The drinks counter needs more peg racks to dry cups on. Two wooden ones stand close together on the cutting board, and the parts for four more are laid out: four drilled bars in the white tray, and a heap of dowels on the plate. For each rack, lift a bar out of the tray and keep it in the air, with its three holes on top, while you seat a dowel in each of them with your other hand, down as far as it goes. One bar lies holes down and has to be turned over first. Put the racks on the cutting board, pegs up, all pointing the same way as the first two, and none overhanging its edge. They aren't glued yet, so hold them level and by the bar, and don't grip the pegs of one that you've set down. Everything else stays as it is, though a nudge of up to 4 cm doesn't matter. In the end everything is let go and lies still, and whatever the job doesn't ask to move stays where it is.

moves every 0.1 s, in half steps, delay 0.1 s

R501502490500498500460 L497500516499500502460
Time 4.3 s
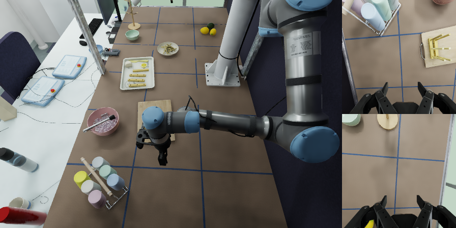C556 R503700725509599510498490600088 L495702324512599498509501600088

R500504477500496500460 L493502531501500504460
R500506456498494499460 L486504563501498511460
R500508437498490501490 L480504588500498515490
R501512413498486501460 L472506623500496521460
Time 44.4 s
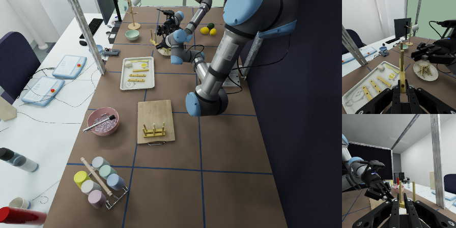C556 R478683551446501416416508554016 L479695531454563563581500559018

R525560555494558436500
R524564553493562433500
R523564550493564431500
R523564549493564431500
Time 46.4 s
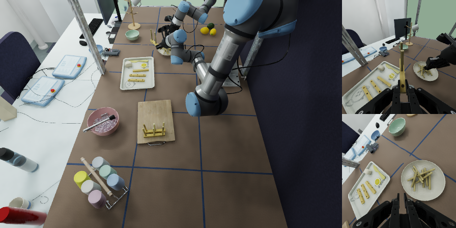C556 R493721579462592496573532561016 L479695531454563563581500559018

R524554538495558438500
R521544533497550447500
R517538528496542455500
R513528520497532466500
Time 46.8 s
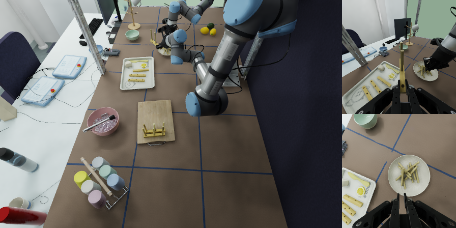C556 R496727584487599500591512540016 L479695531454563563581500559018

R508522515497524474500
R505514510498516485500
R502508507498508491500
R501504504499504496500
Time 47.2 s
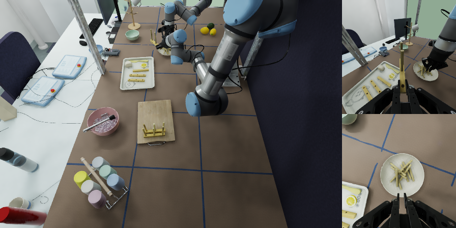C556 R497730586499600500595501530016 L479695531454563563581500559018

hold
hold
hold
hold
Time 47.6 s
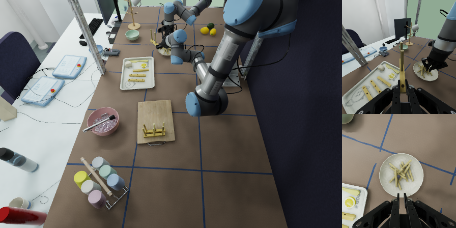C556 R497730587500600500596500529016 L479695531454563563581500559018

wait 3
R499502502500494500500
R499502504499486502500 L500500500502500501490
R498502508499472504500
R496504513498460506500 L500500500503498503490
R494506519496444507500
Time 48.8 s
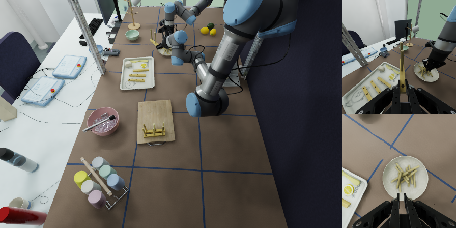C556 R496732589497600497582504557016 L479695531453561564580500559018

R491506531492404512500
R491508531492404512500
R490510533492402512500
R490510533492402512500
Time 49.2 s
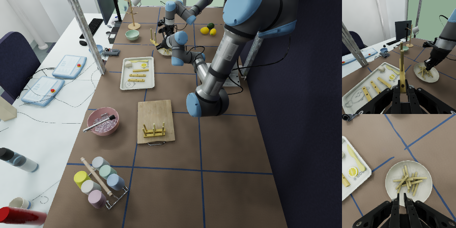C556 R495732593494599492553510584016 L479695531452560564580500560018

R492510533492402512500
R492510533492402512500
R492510533492402512500
R492508533492402512500
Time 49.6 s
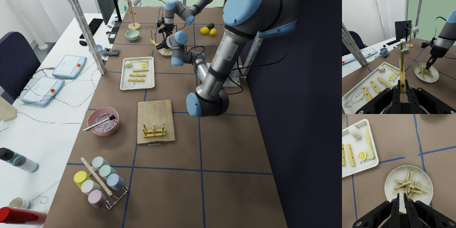C556 R494733597493599486515515598016 L479695532452560564580500560018

R492508533492402512500
R492508533492402512500
R492508533492402512500
R492510533492402512500
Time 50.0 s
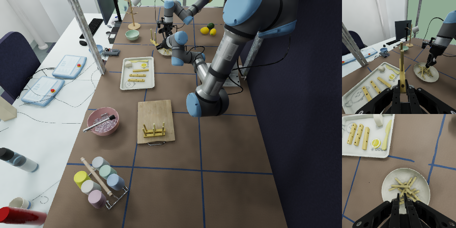C556 R493734600496598480473518595016 L479695531453560564580500559018

R492510533490402512500
R493510531490406512500
R493508531490408512500
R494508527493418510500
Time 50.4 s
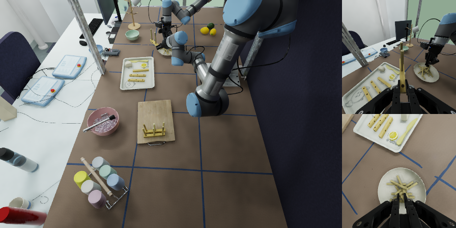C556 R492736604500597476437519576016 L479695531452560564580500560018

R495506526493428510500
R495512515495444509500
R497516510496456507500
R499522502497472503500
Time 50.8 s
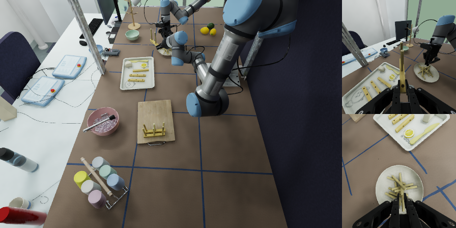C556 R491737607504596474417518552016 L479695531452560564580500560018

R501526498498484501500
R502528494500492500500
R502530492
R505530491
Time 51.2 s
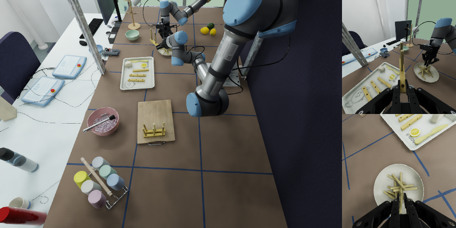C556 R491739608505596473412517545016 L479695531452560564580500560018

R503528490
R503526490
R502522492
R502516494
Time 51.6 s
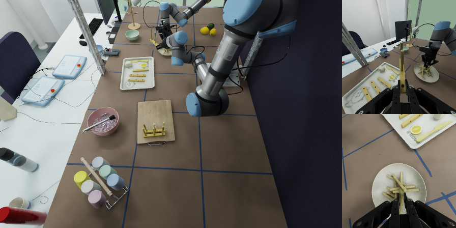C556 R491743607505596474412517544016 L479695531452560564580500560018

R503510497
R503506497
R503504497
hold
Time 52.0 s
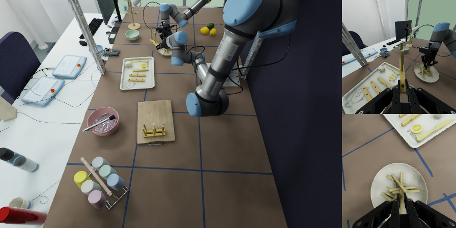C556 R491744606505596474412517544016 L479695531452560564580500560018

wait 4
R500502500
R501506498498498501500
R501506498
R501506498
R500506500
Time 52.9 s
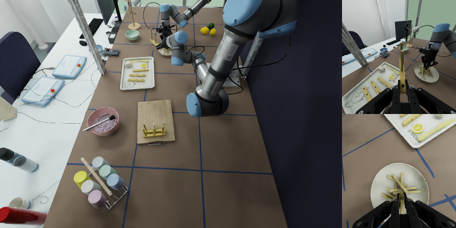C556 R491745606505596473412517544016 L479695531452560564580500560018

R500504500
hold
hold
hold
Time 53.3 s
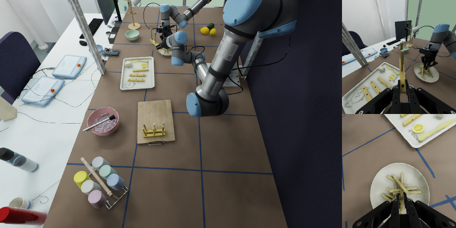C556 R491746606505596472411517543016 L479695531452560564580500560018

hold
hold
R498500499502502501484
R499500498502502501484
R499498498500500500484
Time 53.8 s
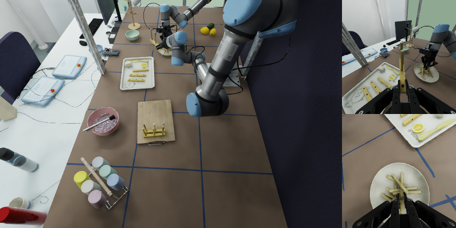C556 R491746606505596473411517543016 L479695531452560564580500560018

hold
R501498498500500500492
R501498498500500500492
R500498500500500500492
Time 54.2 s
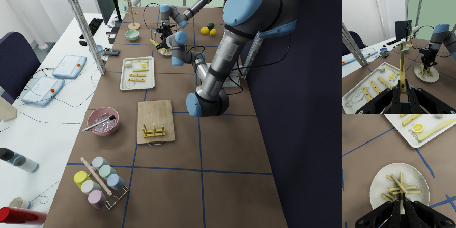C556 R491746605505596473412517544008 L479695531452560564580500560018

R500498500
R499488502
R499476502
R499450502
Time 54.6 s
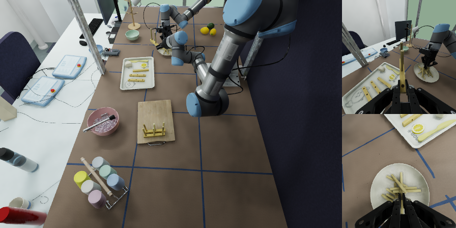C556 R491745605505596473412517544008 L479695531452560564580500560018

R499426502
R500394487491502504492
R498368472481506509492
R497352441459510517492
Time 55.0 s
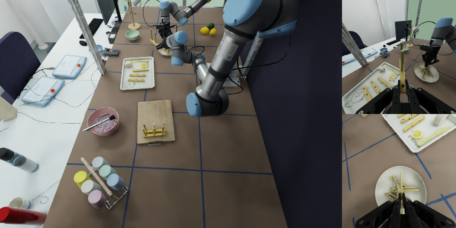C556 R491737604504596472412517543008 L479695531452560564580500560018

R496342413442514527492
R494342392428516533492
R496342380420518537492
R495344374416520538492
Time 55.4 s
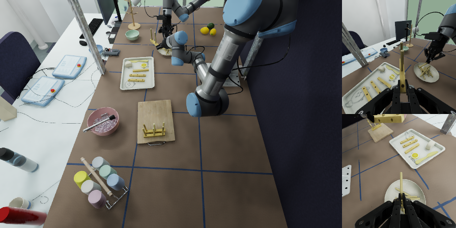C556 R490719595493588453412517544008 L479695531452560564580500560018

R498346370414520537492
R498348370412520537492
R498348370412520537492
R498348370410520538492
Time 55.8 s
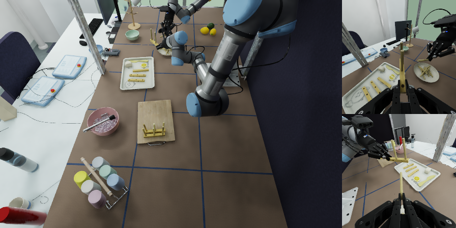C556 R489700579475564427413518545008 L479695531452560564580500560018

R496348372410520538492
R493348367410520538492
R490350364412520537492
R480374363425518530492
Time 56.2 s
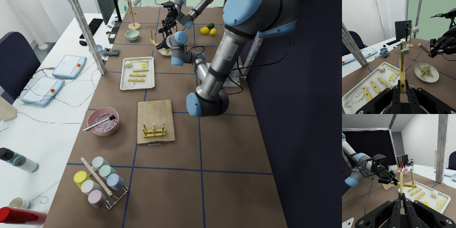C556 R489682562461528412413520545008 L479695531452560564580500560018

R470400362438516526492
R463438379459510517492
R459466392476506510492
R465486419486504504492
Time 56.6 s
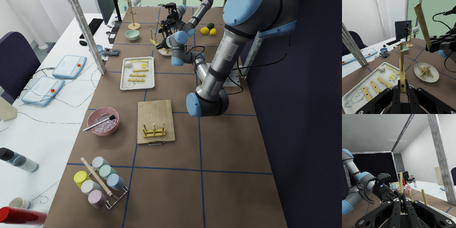C556 R485669546454499411413522545008 L479695531452560564580500560018

R473496442493502502492
R482500463
R490502478
R495504490
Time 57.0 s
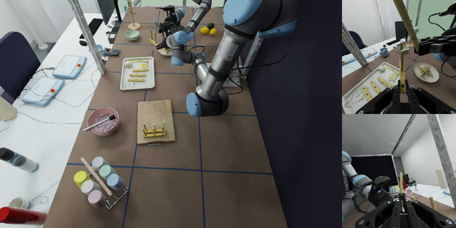C556 R482667538453494412414523545008 L479695531452560564580500560018

R497504495
R499504498
hold
hold
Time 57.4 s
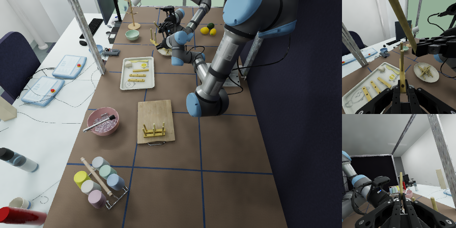C556 R481668537453494412414523545008 L479695531452560564580500560018

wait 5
R504500507
R508500515
R520502537
R531502557
R535518585510492501492
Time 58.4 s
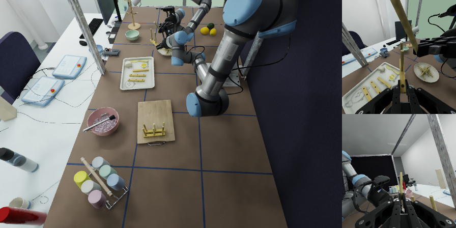C556 R482668539453494412414523545008 L479695531452560564580500560018

R539534607520486504492
R525562614538472505492
R509584617554462509492
R498602614566454511492
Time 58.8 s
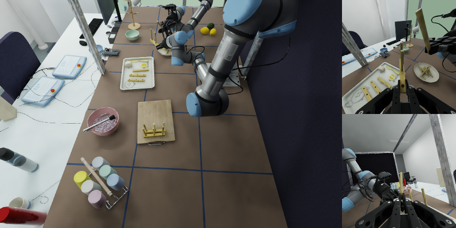C556 R486672550458500409411519541008 L479695531452560564580500560018

R486616613572450511492
R482622611576448510492
R478624610578446510492
R476622610578444510492
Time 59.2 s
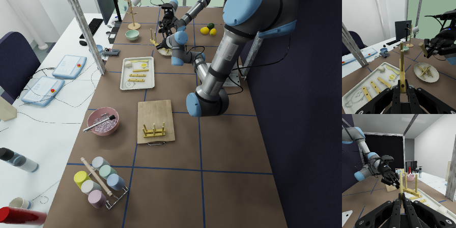C556 R485686562476526406403504526008 L479695531452560564580500560018

R476622610578444510492
R476620612578444510492
R476618612576444510492
R480602598566450509492
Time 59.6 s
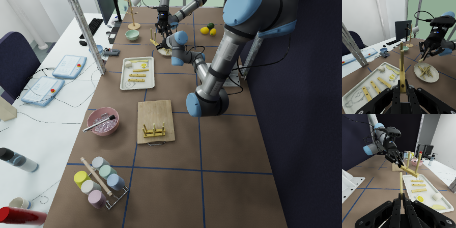C556 R482701575495556417400494503008 L479695531452560564580500560018

R483586585557456506492
R487572571548462506492
R490564564544466505492
R489562559541470504492
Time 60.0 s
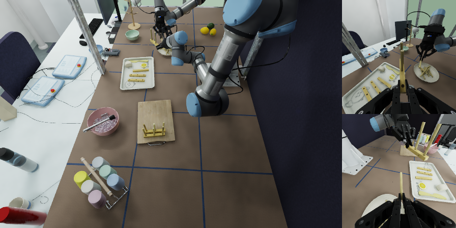C556 R480713586507575434402492481008 L479695531452560564580500560018

R489560559540470506492
R489560559540472506492
R489558559540472506492
R488582561542470506492
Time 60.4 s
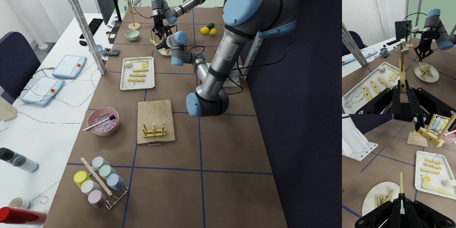C556 R478721592512586450405494468008 L479695531452560564580500560018

R490606564544468505492
R492618548534474504492
R494620534524480503492
R498604522514488502492
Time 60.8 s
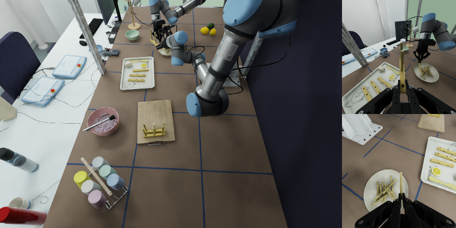C556 R477732599515593466410498457008 L479695531452560564580500560018

R499584512508494500492
R500562506
R499548502
R500534500
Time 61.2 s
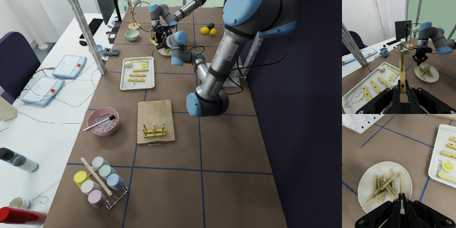C556 R477743601516595471412500453008 L479695531452560564580500560018

R500526500
R500518500
R500514500
R500508500
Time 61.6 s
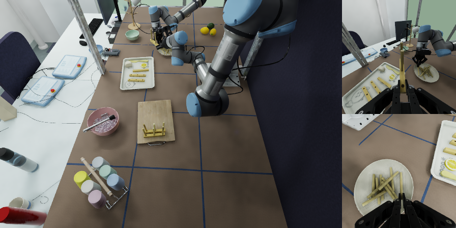C556 R477747601516595472412501453008 L479695531452560564580500560018

R500506500
hold
hold
hold
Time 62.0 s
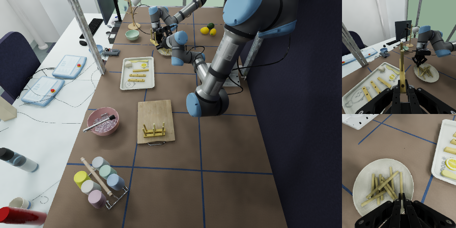C556 R477747602516595472412500453008 L479695531452560564580500560018

R501500498500500500514
R501500498500500500508
R501498498500500500508
R500498500500500500508
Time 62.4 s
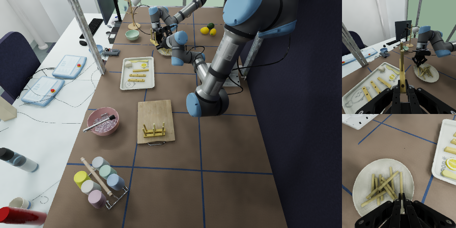C556 R477748601516595472412501453012 L479695531452560564580500560018

hold
hold
hold
hold
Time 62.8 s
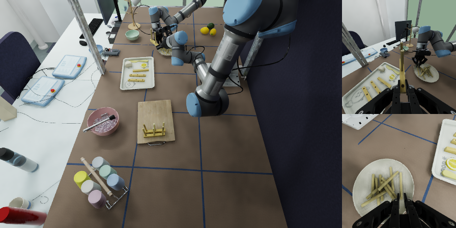C556 R477748601516595472412501453016 L479695531452560564580500560018

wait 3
R499492504
R496486505
R496464513
R494444519502504501500
R512436531510518503500
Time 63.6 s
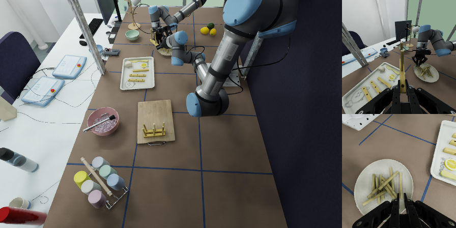C556 R476745602516595472412501453016 L479695531452560564580500560018

R530432540520532504500
R555440547529548507500
R574446553537562509500
R583456551541566510500
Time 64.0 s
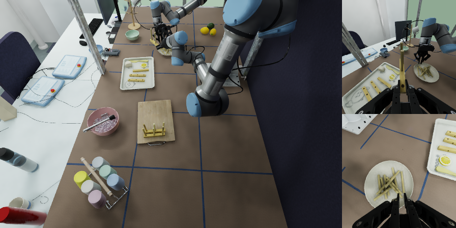C556 R479737606511597477407502464016 L479695531452560564580500560018

R585462550541566510500
R575468543535558508500
R566474538531550507500
R550480529524538505500
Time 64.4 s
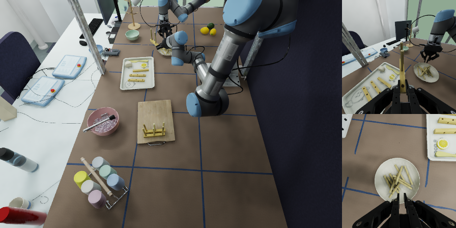C556 R488733612503600491401502490016 L479695531452560564580500560018

R537486521518528503500
R525492514512518503500
R517496507506510502500
R510500503504506501500
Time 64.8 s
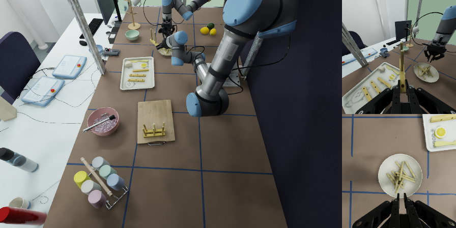C556 R493730615500600499400501503016 L479695531452560564580500560018

R506502502
R504502499
hold
hold
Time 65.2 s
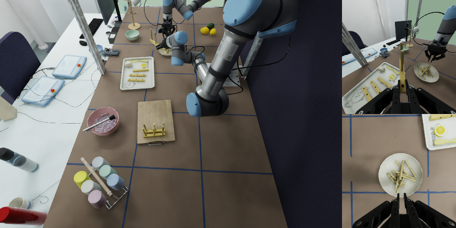C556 R494730615500600500400500505016 L479695531452560564580500560018

hold
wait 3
R495504488504502495500
R493510475507504492500
R486520448515510484500
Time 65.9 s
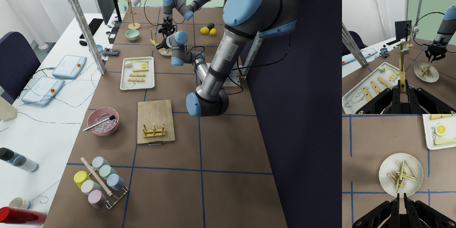C556 R494730615501600501400501506016 L479695531452560564580500560018

R482528426521514477500
R478538398530522469500
R474546376538526463500
R473546373538526463500
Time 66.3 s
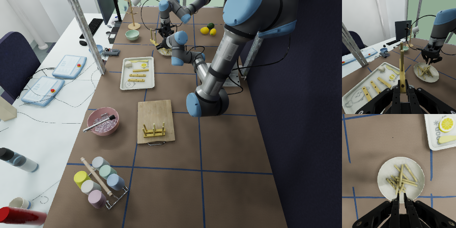C556 R492734607510599509401509512016 L479695531452560564580500560018

R476546376538526463500
R486542406529520471500
R494542434521514479500
R501538463512510487500
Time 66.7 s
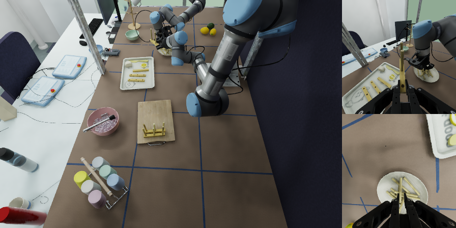C556 R489740593525594522405520524016 L479695531452560564580500560018

R505536483506506493500
R508534494
R508532500
R508530502
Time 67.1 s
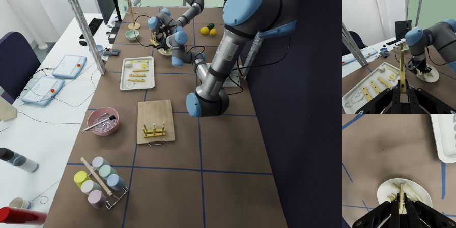C556 R490744590530592525407523528016 L479695531452560564580500560018

R509528505
R508524507
R507522506
R505516506
